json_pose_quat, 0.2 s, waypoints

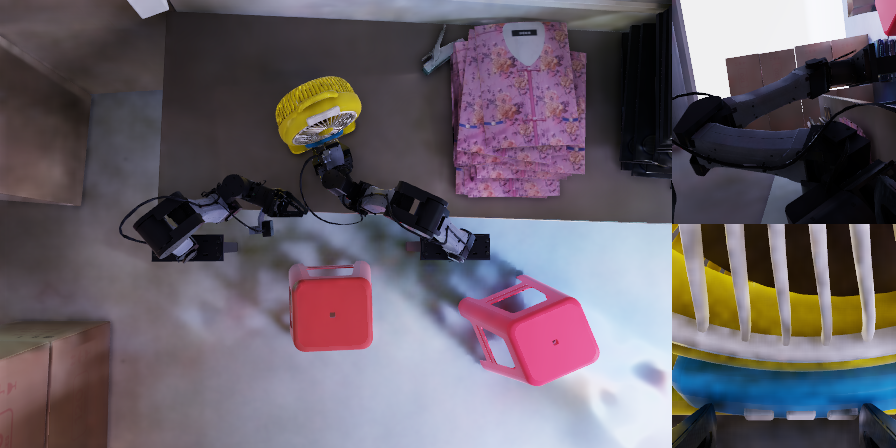R 301 -9 25, 83 35 -43, 40 -92 1, 70. L 96 59 188, -38 -92 4, 13 -10 -99, 98. Camera 10 5 1487, 4 -3 -100, 0 -100 3
{"right": {"position": [0.301, -0.009, 0.025], "rotation": [0.103, -0.826, -0.175, -0.526], "gripper": 0.070}, "left": {"position": [0.096, 0.059, 0.188], "rotation": [0.084, -0.188, -0.666, 0.717], "gripper": 0.098}}

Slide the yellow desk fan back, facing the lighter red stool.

{"right": {"position": [0.323, -0.001, 0.025], "rotation": [0.100, -0.825, -0.176, -0.528], "gripper": 0.069}, "left": {"position": [0.095, 0.059, 0.188], "rotation": [0.085, -0.185, -0.668, 0.716]}}
